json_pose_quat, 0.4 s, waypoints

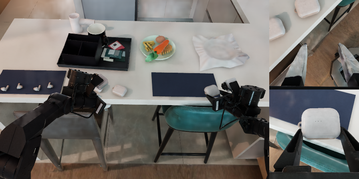R 541 -310 55, 81 37 -45, 41 -91 0, 59. L 459 151 75, 53 -44 -72, -65 -76 -1, 52. Camera 5 15 751, 61 2 -79, 6 -100 2
{"right": {"position": [0.541, -0.310, 0.055], "rotation": [0.109, -0.833, -0.181, -0.512], "gripper": 0.059}, "left": {"position": [0.459, 0.151, 0.075], "rotation": [0.125, 0.871, -0.322, 0.350], "gripper": 0.052}}

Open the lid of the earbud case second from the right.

{"right": {"position": [0.516, -0.247, 0.053], "rotation": [0.163, -0.797, -0.250, -0.525], "gripper": 0.019}, "left": {"position": [0.435, 0.165, 0.087], "rotation": [0.138, 0.856, -0.396, 0.303], "gripper": 0.037}}
